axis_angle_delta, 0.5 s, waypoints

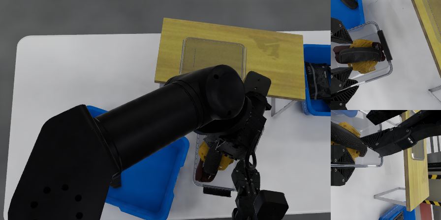R 406 -19 128, 81 -8 -57, -13 -99 -5, 4. L 441 43 175, 0 0 -100, -45 -90 0, 46. Camera 294 210 869, 33 -4 -94, 0 -100 4

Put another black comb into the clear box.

right position: 0.0 0.0 0.0; gripper: 0.0
left position: 0.5 4.9 0.2; rotation: -0.03 -0.02 -1.00 7.1; gripper: 4.7
